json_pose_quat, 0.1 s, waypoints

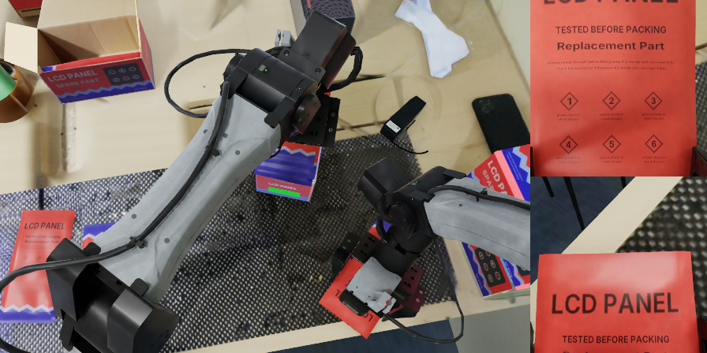R 189 -104 14, -43 37 -82, 66 75 -1, 97. L 431 0 166, 41 -10 -91, -22 -97 0, 86. Camera 108 56 747, 37 -2 -93, -7 -100 0
{"right": {"position": [0.189, -0.104, 0.014], "rotation": [0.279, -0.338, -0.893, -0.102], "gripper": 0.097}, "left": {"position": [0.431, 0.000, 0.166], "rotation": [0.026, 0.971, -0.109, 0.213], "gripper": 0.086}}

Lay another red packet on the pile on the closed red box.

{"right": {"position": [0.187, -0.106, 0.012], "rotation": [0.278, -0.338, -0.894, -0.097], "gripper": 0.098}, "left": {"position": [0.433, -0.008, 0.150], "rotation": [0.031, 0.969, -0.126, 0.210], "gripper": 0.069}}
